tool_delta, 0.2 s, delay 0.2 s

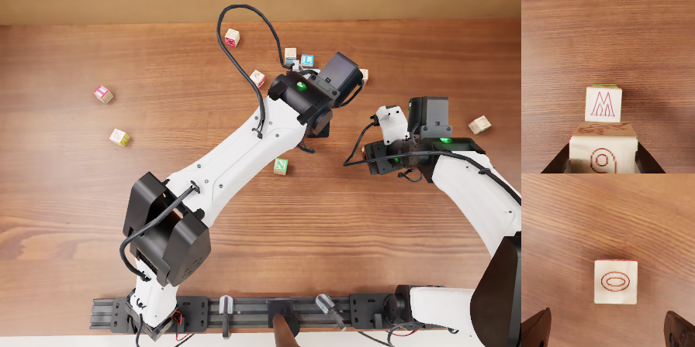R 264 725 279, -13 92 38, 95 1 30, 64. L 70 636 315, 2 91 41, 100 0 -5, 30. Camera 787, -1 95 30, 100 1 0

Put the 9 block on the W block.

R501501511500500500499 L505498510500500501484
